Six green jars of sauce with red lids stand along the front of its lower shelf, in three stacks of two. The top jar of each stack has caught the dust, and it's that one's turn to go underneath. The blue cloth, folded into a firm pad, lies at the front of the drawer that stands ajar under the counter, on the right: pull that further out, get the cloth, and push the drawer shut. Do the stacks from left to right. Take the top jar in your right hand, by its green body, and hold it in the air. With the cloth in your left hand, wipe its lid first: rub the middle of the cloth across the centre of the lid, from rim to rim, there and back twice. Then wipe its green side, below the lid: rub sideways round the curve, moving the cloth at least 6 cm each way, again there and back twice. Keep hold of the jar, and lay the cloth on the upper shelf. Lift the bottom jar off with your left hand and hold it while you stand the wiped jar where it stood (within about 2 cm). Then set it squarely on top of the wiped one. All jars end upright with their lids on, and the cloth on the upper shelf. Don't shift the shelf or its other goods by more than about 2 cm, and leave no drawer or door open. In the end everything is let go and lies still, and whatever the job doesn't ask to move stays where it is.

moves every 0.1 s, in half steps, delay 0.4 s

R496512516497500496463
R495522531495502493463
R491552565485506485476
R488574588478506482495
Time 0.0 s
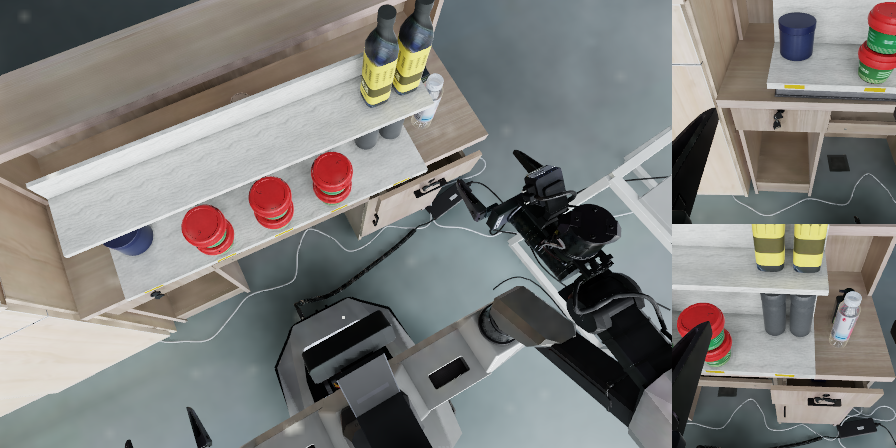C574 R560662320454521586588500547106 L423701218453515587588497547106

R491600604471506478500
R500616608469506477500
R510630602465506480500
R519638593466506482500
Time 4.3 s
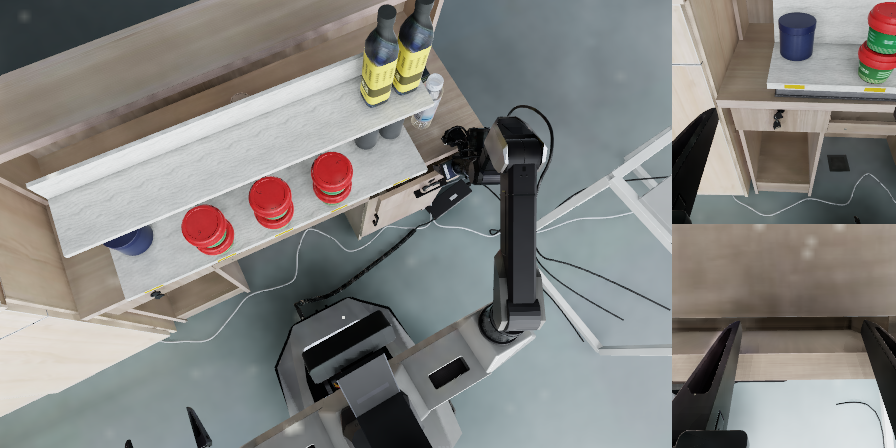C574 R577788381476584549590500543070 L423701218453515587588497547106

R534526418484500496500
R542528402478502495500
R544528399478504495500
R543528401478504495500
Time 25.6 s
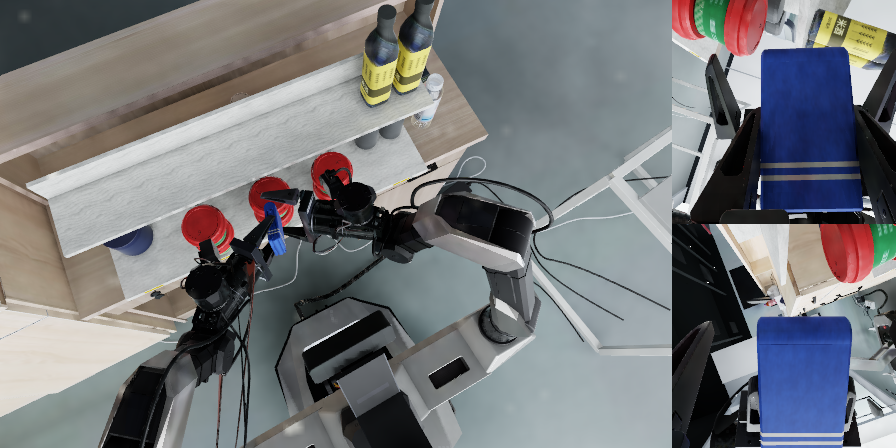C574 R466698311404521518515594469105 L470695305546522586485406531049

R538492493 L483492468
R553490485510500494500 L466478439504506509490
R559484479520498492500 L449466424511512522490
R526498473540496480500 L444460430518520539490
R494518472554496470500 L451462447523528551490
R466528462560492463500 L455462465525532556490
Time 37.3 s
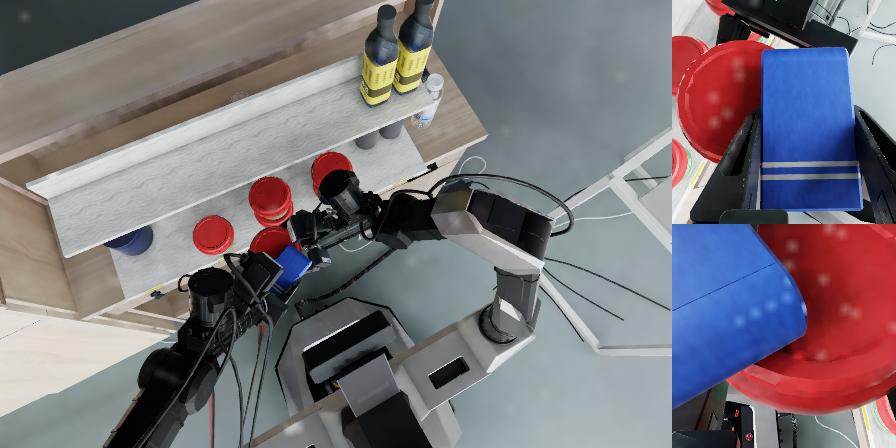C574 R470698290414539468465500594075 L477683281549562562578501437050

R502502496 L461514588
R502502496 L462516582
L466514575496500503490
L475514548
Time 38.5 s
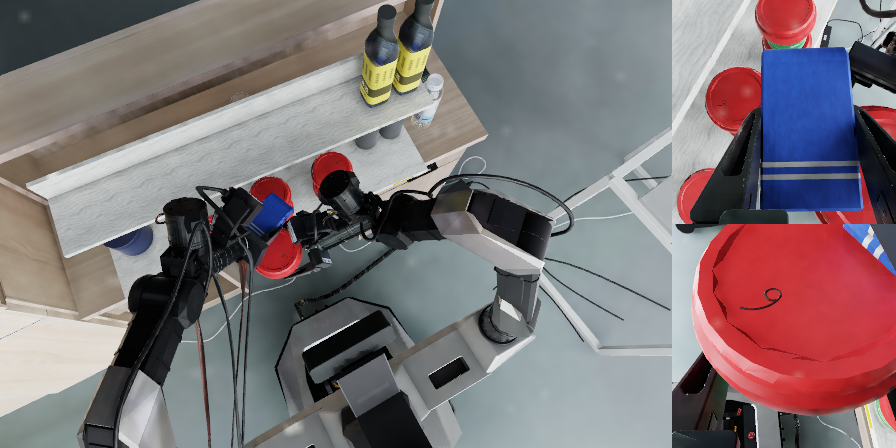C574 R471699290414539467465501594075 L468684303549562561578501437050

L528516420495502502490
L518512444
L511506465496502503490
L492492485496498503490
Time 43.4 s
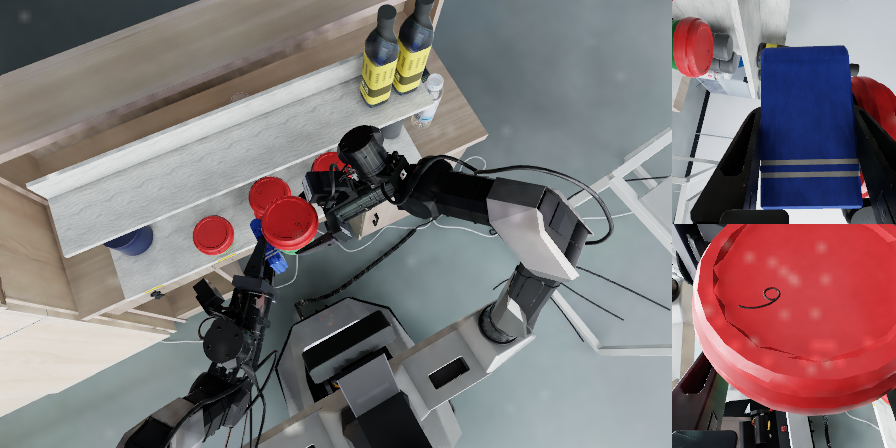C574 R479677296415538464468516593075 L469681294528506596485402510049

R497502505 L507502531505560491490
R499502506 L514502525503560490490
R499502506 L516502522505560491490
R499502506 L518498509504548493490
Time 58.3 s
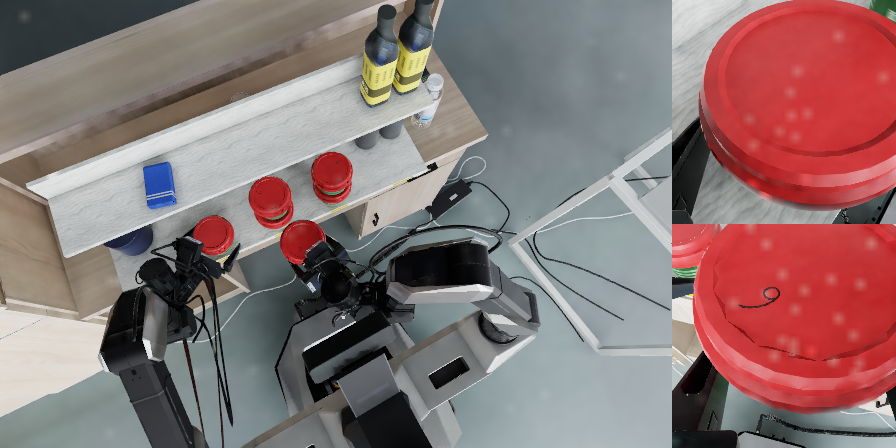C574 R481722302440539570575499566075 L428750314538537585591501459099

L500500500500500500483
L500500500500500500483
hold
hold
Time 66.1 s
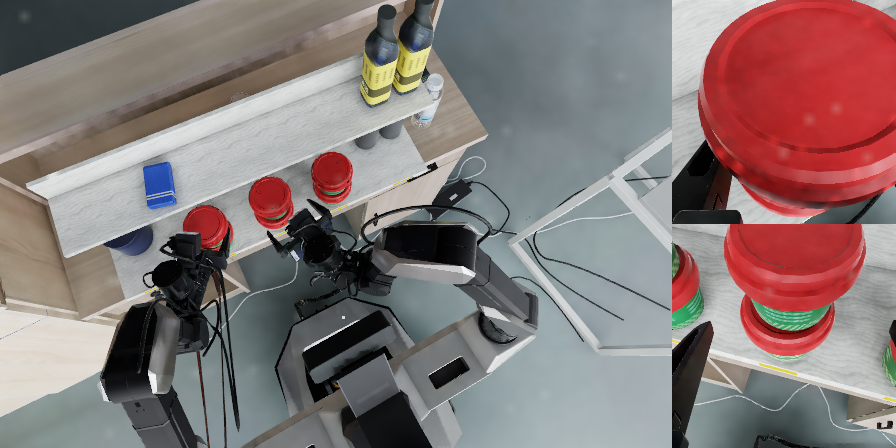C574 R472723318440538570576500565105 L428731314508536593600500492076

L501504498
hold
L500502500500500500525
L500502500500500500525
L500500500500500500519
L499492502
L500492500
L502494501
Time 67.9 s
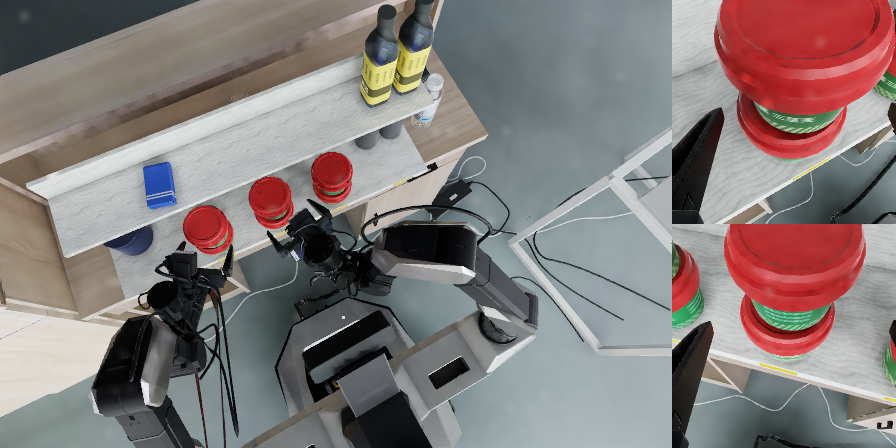C574 R472723318440538570576500565105 L428728300508538592600499492099

L503334508497488501500
L492354532491486500500
L479366557487482500500
L464416594487482500500
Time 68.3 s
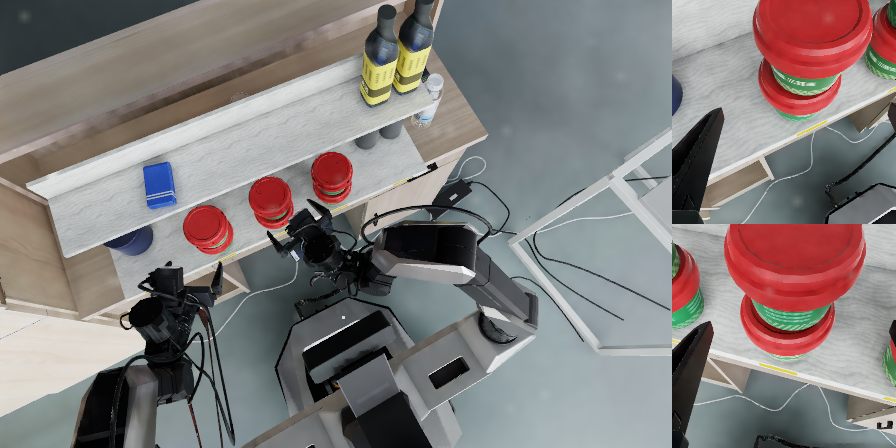C574 R472723318440538570576500565105 L425711292499547588600499502099

L451458619485484499500
L448502622483484498500
L450516614483486498500
L457510586489488499500
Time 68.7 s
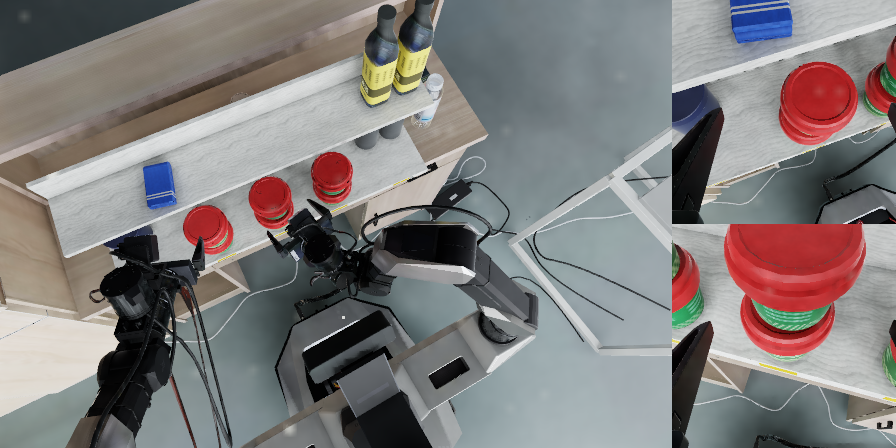C574 R472723318440538570576500565105 L421687300489554583599499513099

L469502563496492500500
L483500532
L493496514
L497496501
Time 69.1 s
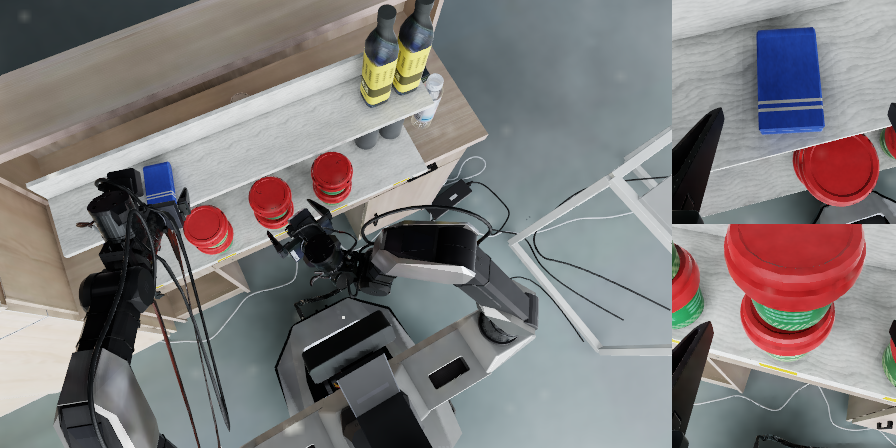C574 R472723318440538570576500565105 L413689321483563576598499522099

hold
hold
R487512511 L495518504
R476522524 L493534510
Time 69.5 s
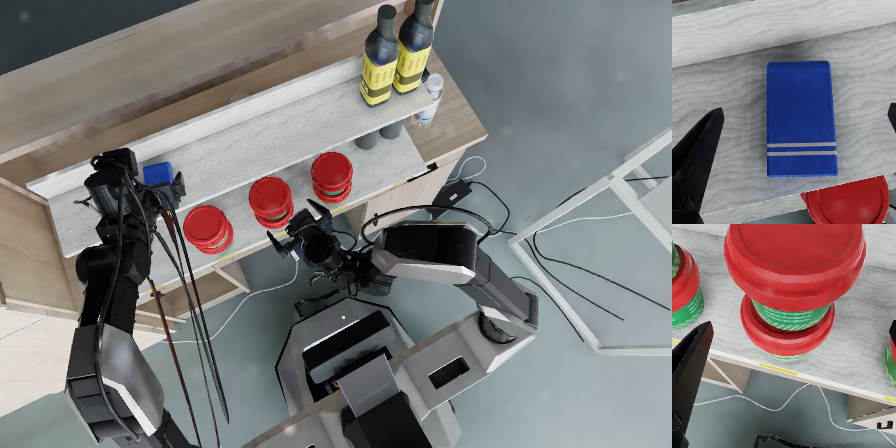C574 R472723318440538570576500565105 L412689325482564575597499523099

R466532534 L494544511
R465538541 L495548509
R469534538 L498546508
R473530534 L498540508
R476526533 L500524504
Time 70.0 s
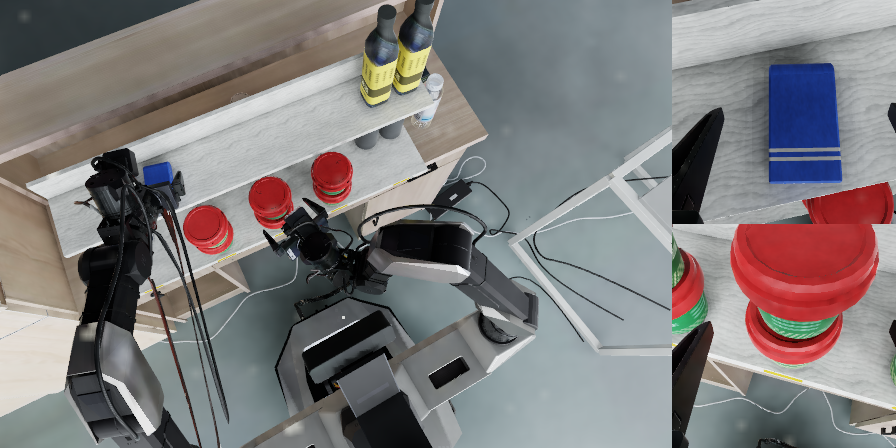C574 R468724320439537570575501566105 L411692326482563575597499524099

R477522531 L500512500
R487516520
R495512509
R499506502
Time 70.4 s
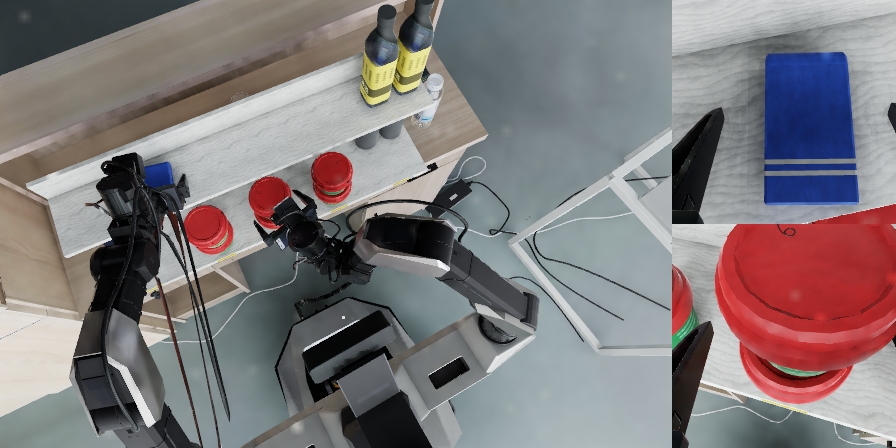C574 R463729327439537570575501566105 L410699328482564575597500524099

R500504500
hold
hold
R499502502500500500460 L499500502499500502460
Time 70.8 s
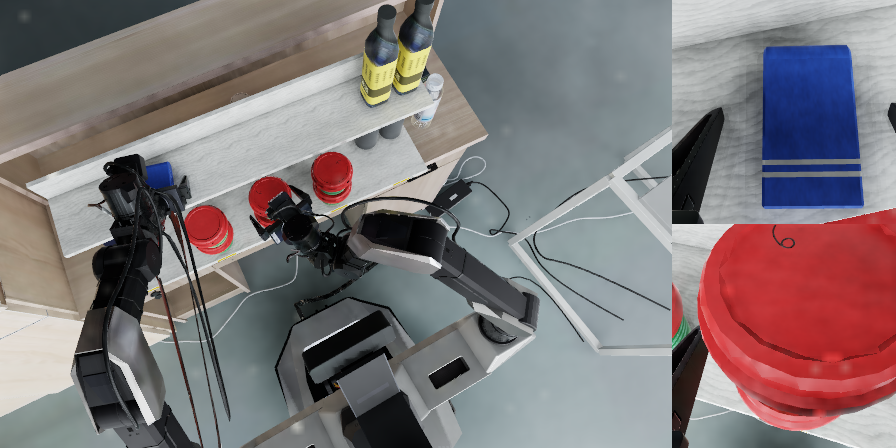C574 R461730329439537570576500565105 L410700328482564575597499524099

R500502500500500500460 L499500502499500502460
R500502500500500500466 L500498500500500500460
R500500500500500500484 L500500500500500500465
R500500500500500500483 L500500500500500500477
R500500500500500500483 L500500500500500500484
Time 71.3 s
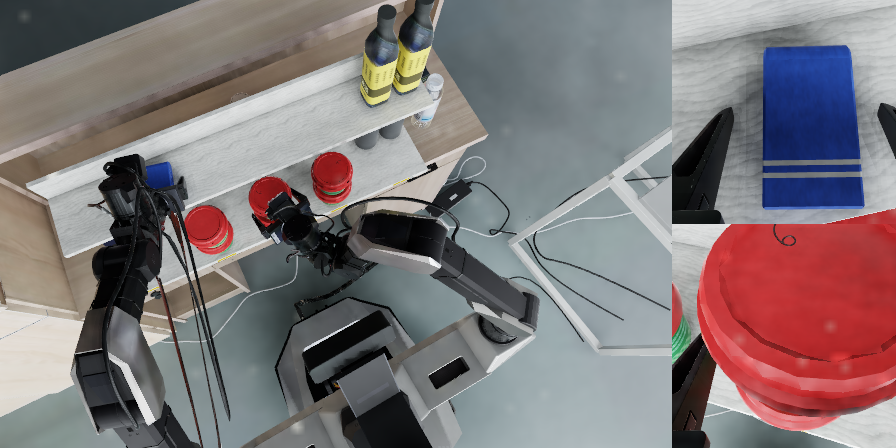C574 R461731329439538570576500565075 L410699328482564575597500524068

L500500500500500500484
L500500500500500500484
hold
hold
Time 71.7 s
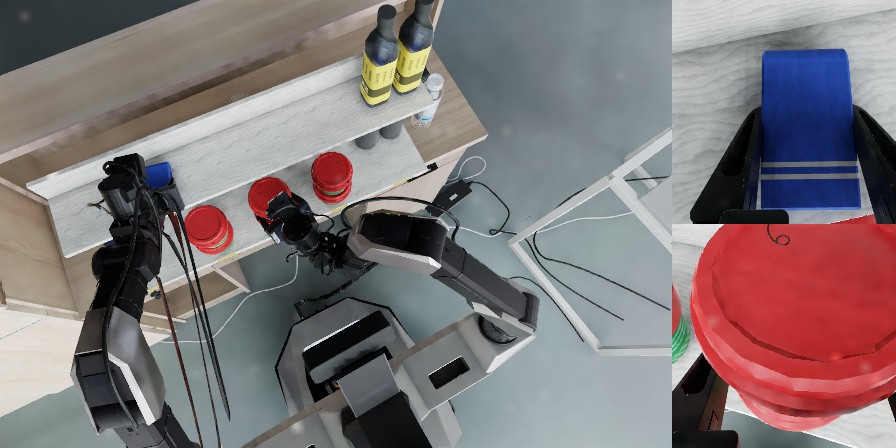C574 R461731329439538570576500565075 L410699328482564575597500524050

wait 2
R500488500 L500480500
R500474500 L500462500
R513466480500494500490 L523444478500512500490
R524456463501488503490 L544436455502524501490
R544450433502476505490 L570442422503536499490
R554446404503466508490 L587454403503542499490
R550430395502450510490 L598466393500546500490
R539418399502438510490 L598468393500548500490
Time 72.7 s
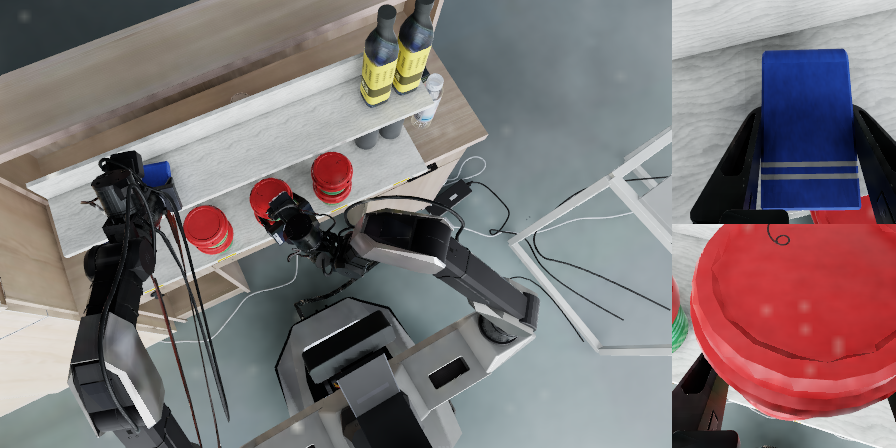C574 R464730327439541568574498568075 L413693324487565574599500517050

R518400426502436513490 L596468394501548498490
R503392447502434514490 L595468392501548498490
R491390466502436514490 L595470392500546500490
R483388480502438514490 L595468392500546500490
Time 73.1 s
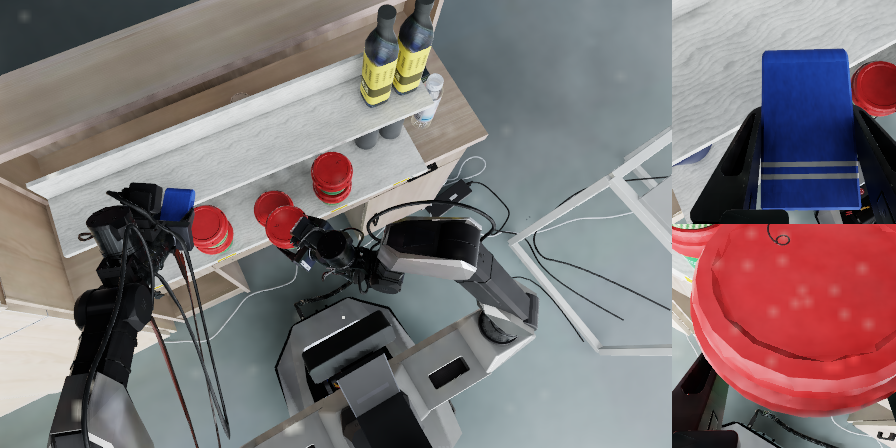C574 R474726306421545541545498589075 L430685305511565576599500485050

R479392484502442514490 L600470403501546498490
R480400487502448514490 L601472415501542498490
R483422493503462511490 L596484455500528500490
R486440497503474511490 L590496493500514500490
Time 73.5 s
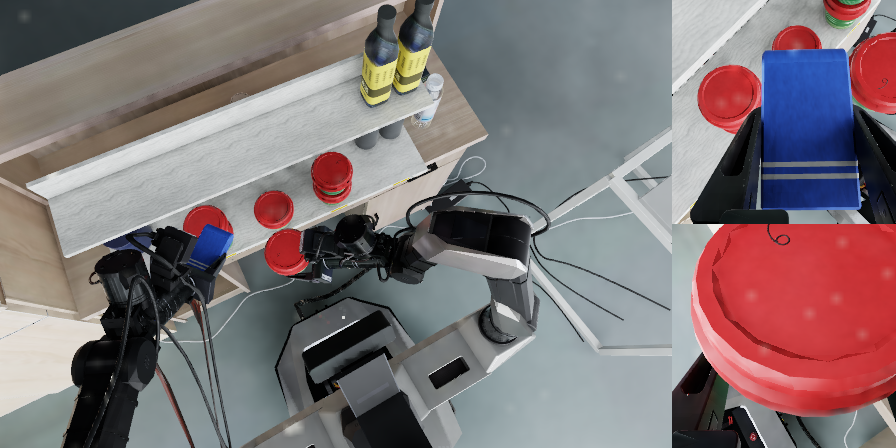C574 R473713293410544495496503600075 L449680285535565568589500454050

R490460502503488508490 L574502514501506498490
R494474503502496505490 L561506516
R495482504502500505490 L536502510
R495480504503500508490 L516498504
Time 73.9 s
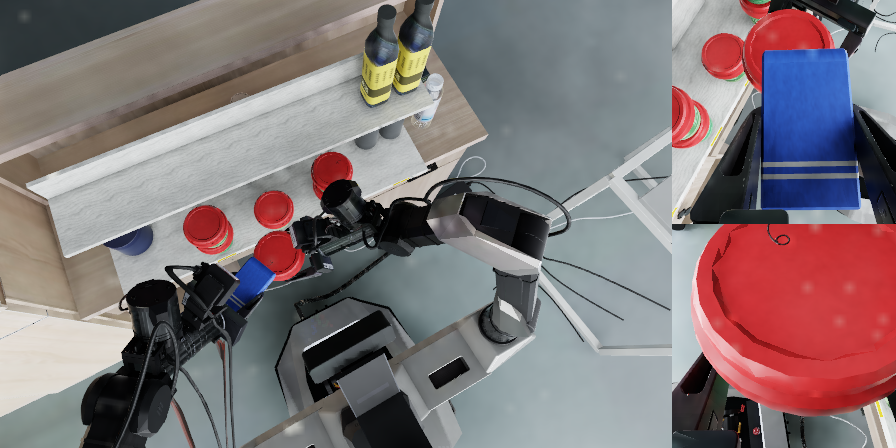C574 R471702289414541468466503594075 L466676274547565560579500439050

R495480502503500508490 L504498502
R496480503503500508490
R497484501
R500488500
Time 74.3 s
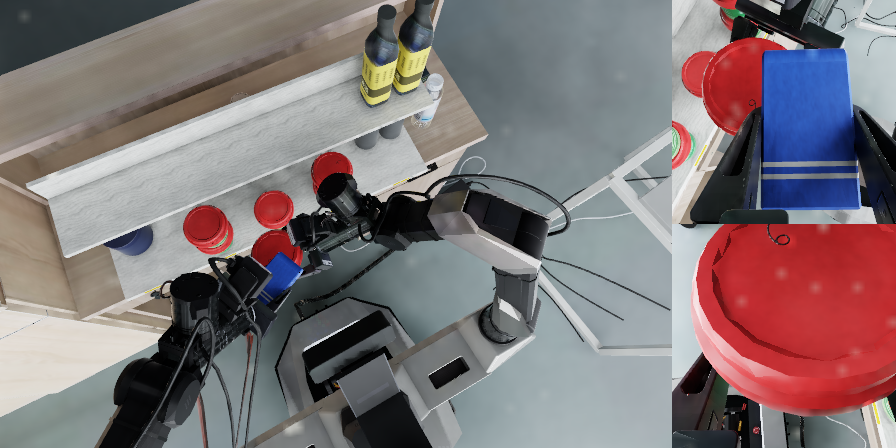C574 R471701290415541467465503594075 L473677277548565559578499437050

R500494500
hold
hold
hold
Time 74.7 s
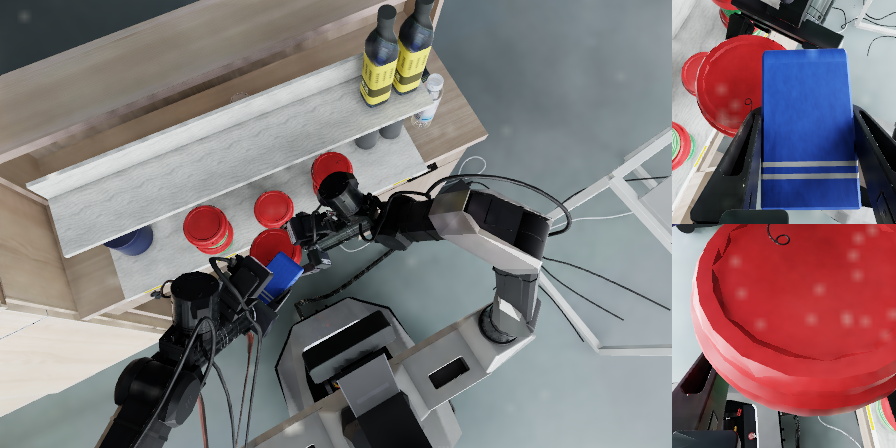C574 R470699290414539467465501594075 L473677277548565559578499437050

L510518507499502502490
L517536516
L516546513
L510548507
L503534504
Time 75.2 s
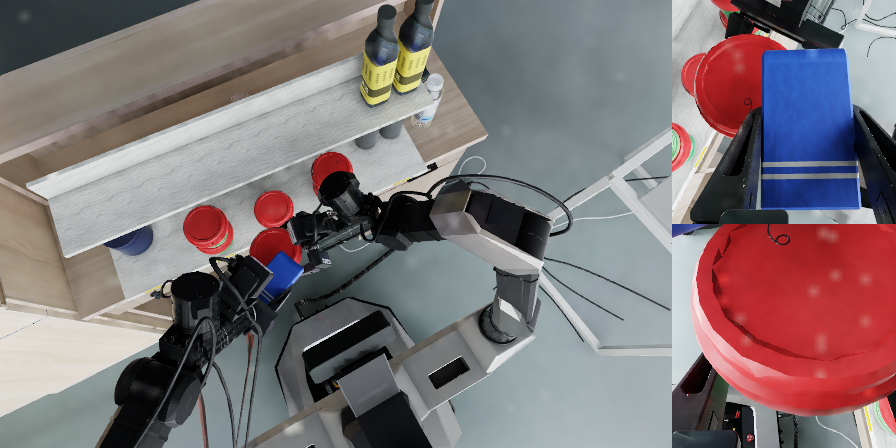C574 R470699290414538467465501594075 L474676277548564560578500437050

L501528503
L495516509499498502490
L491510518
R499496502 L480510546
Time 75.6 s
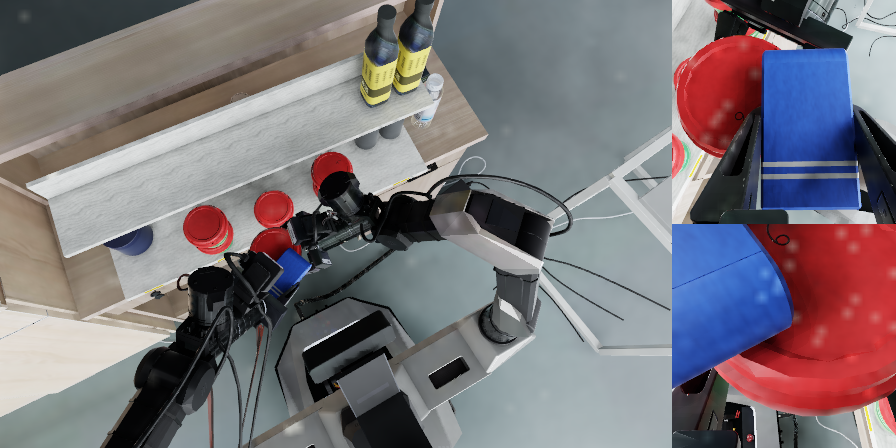C574 R470699290414539468465501594075 L476683280549564560577501437050

R500496500 L470510570497498501490
L461510588
L459510587
L462512582
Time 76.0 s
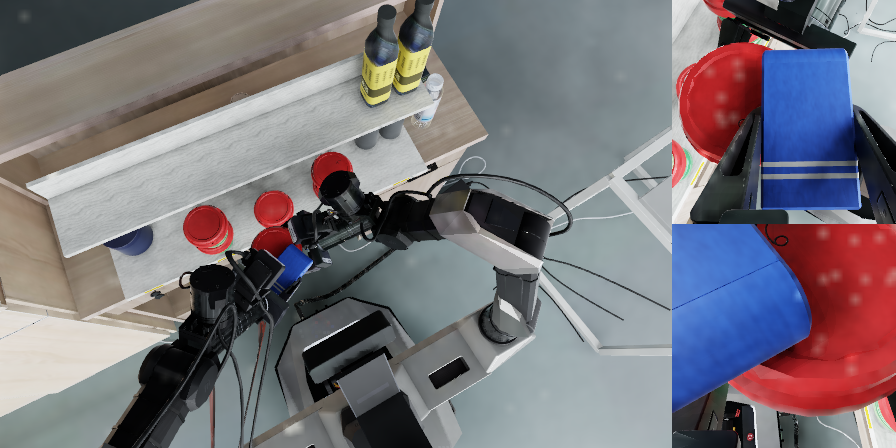C574 R470699291414539468466501594075 L476683284550563560577501436050

L467512573
L478510547
L484510526497500501490
L497514492495502502490
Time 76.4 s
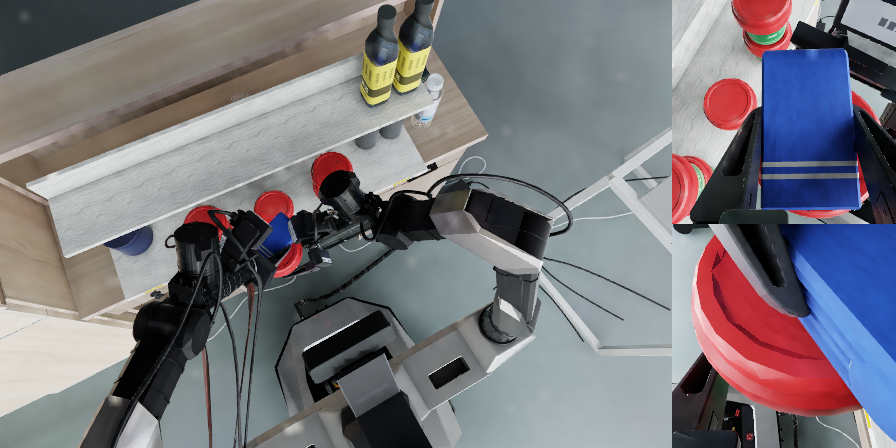C574 R470699291414539468466501594075 L470683300549563561577501437050

L504516471495502502490
L515516440495502502490
L524516420493502501490
R498498504 L534516405493504501490
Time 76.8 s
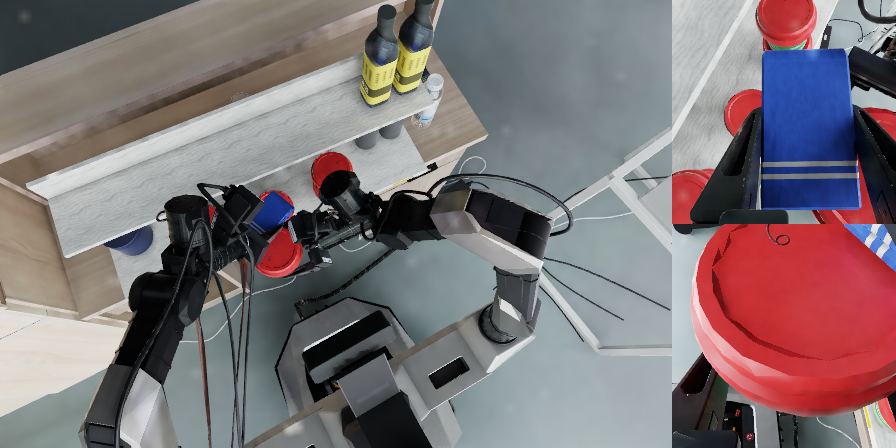C574 R470699291414539468466501594075 L468683306549562561577501437050

R498498504 L535516403495504502490
L531514410495502502490
L528514420495502502490
L518512444
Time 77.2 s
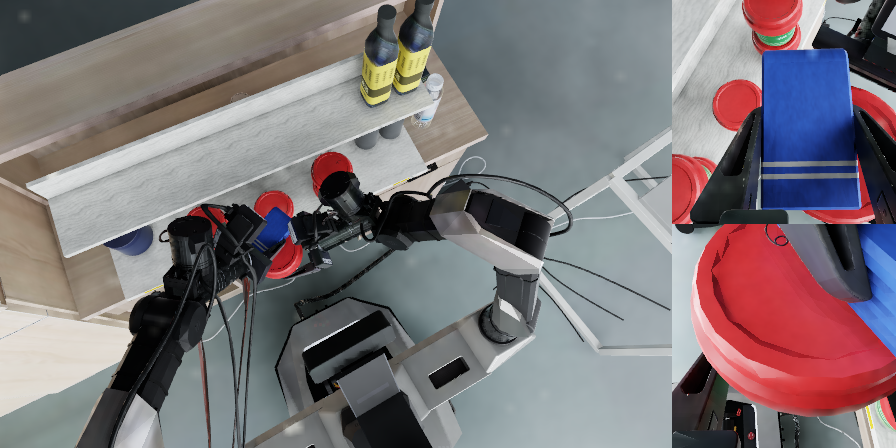C574 R471699290414539467465501594075 L471683294549562561578501437050

L510512464495500502490
L496514498495498502490
L490514520
L478514551496498503490
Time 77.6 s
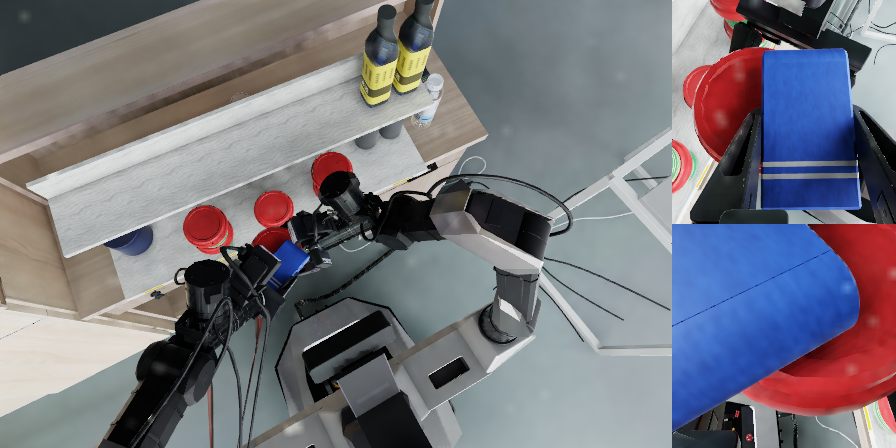C574 R470699290413538468465500594075 L476683281549562561577501436050

L467512573
L460514585
L461514588
L464514583
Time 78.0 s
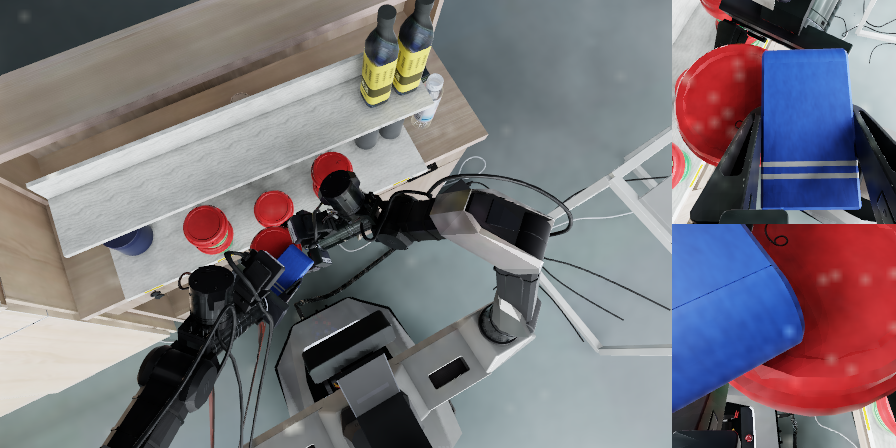C574 R470699291413538468466500594075 L476683284550562561577501436050

L467514573
L476512546497500501490
L483512525495500502490
L496514491495502502490
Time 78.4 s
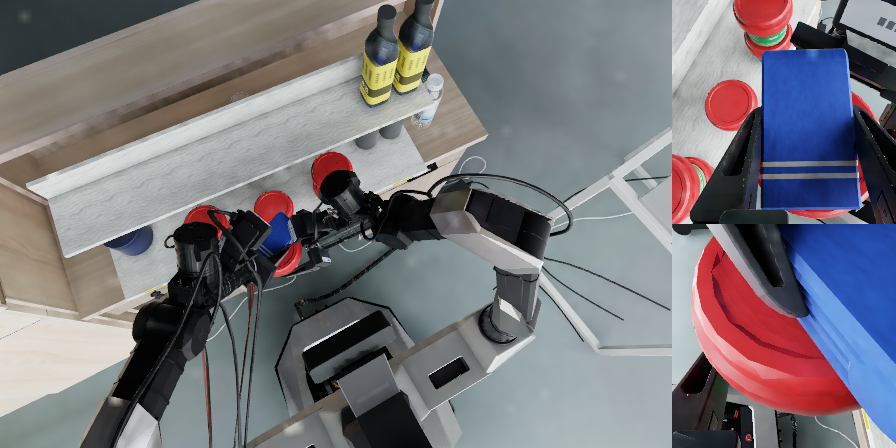C574 R470699291413539468466500594075 L471683300549562561577501437050

L504518471495502502490
L517518441495502502490
L524516420493502501490
R500498504 L534514405493504501490
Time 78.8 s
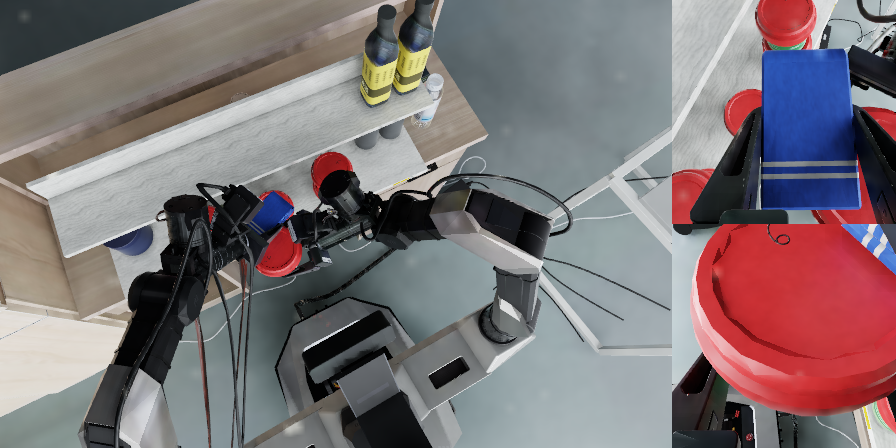C574 R470699291413539468466501594075 L468683306549562561577501436050

R498496504 L535514403495502502490
L533514411
L528514420495502502490
L517510446
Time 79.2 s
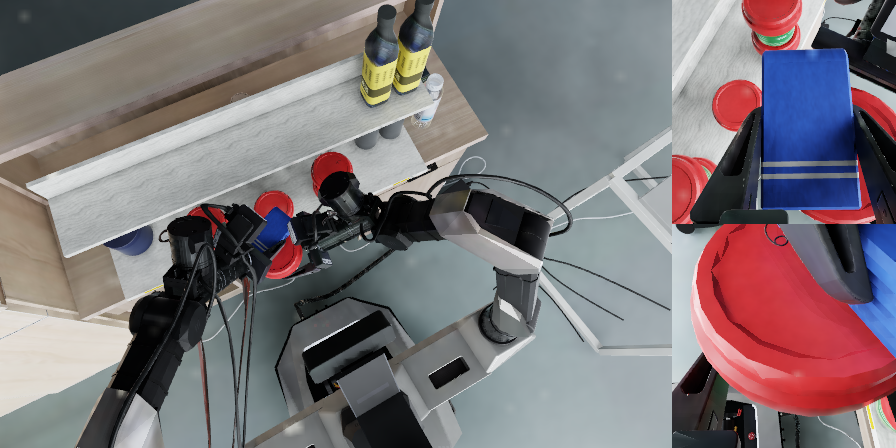C574 R470699290414539467465501594075 L471683294549562561577501437050

L511504465497500501490
L492490485
L480478492
L460478486497490494490
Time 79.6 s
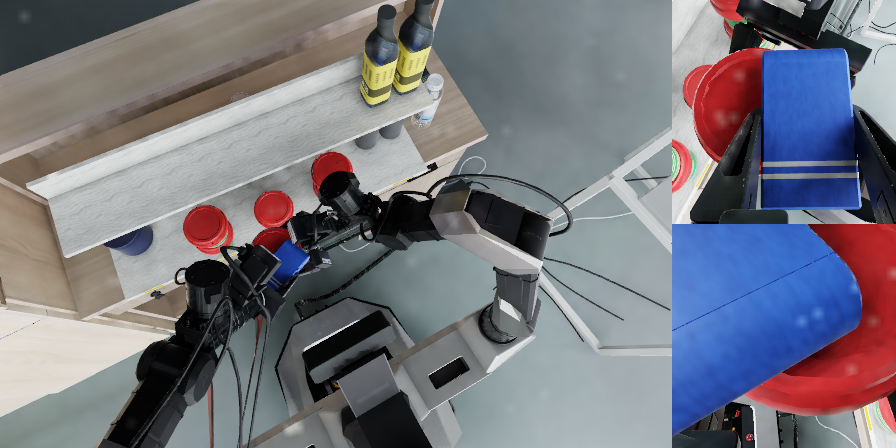C574 R470699290414538468465500594075 L476683281549562561577501437050

R503506499 L442480481499482484490
R503508499 L429498467504470466490
R503508499 L422514464507458452490
R504502500497500496490 L437526465508456446490
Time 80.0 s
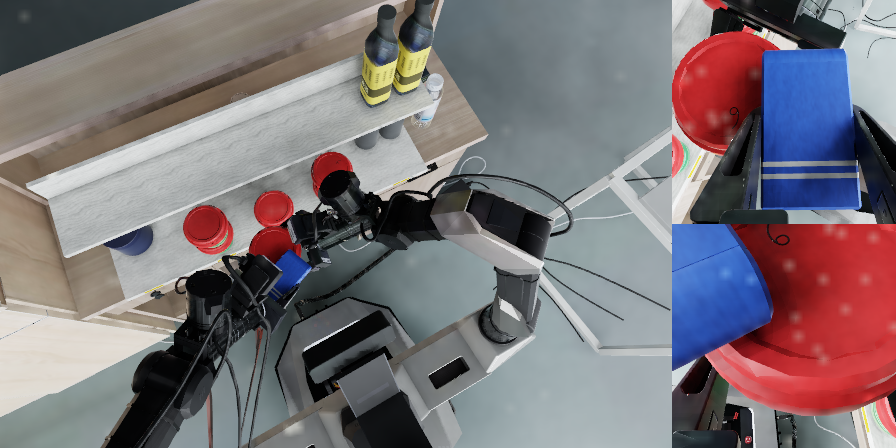C574 R470698290413538468465500594075 L474681279549563560579498438050

R505496503 L457526475509456444490
R507482504496500498490 L481522488509458444490
R508468506496500500490 L498524495506460445490
R513458509494500499490 L515516501506460445490
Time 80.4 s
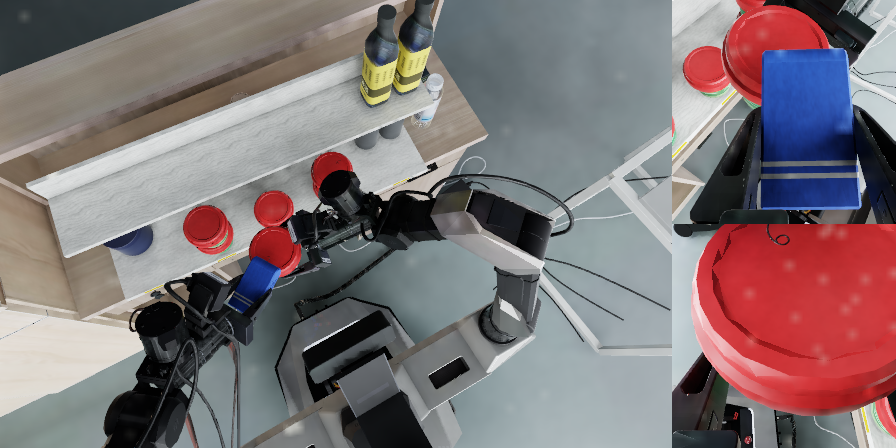C574 R470698290414538468465501594075 L462680274549544575587473459050

R517452511494500499490 L527512505506462445490
R519444515491502500490 L536508510504462445490
R519438515491502500490 L537504510502460445490
R519442515491502500490 L538502509505458444490
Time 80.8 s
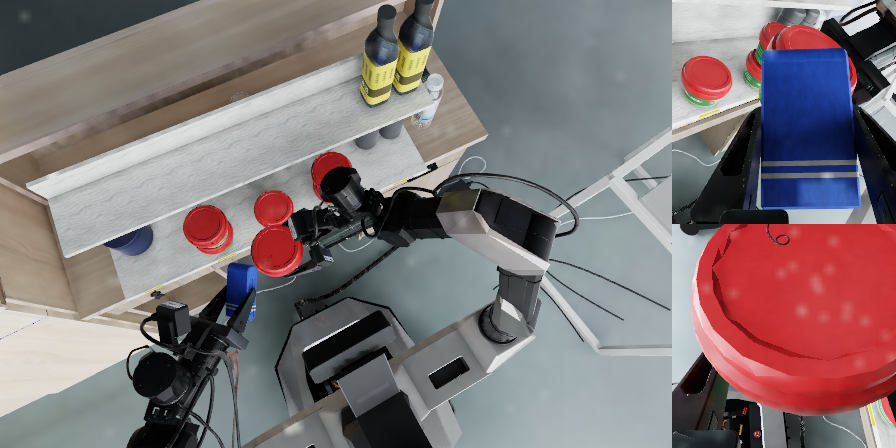C574 R472695291415540466465505594075 L459681274534519592578440484050

R518446514493500501490 L537502508506456445490
R517456511494500499490 L544502512504454445490
R513462509 L552492518507452443490
R510470507496500500490 L555484524509456448490
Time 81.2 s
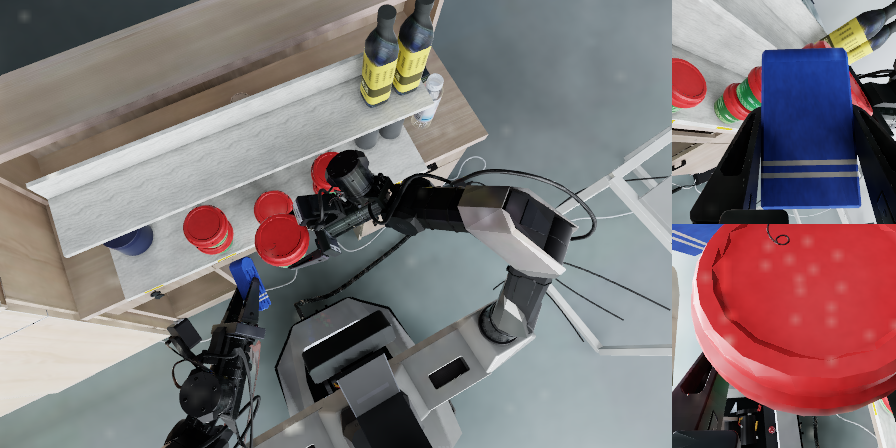C574 R475685293415539464466512593075 L462679276506505600548412501050

R507478504 L556488527508458455490
R505490503 L537496519505468469490
R502496501 L523504512501478480490
L505508503499488493490
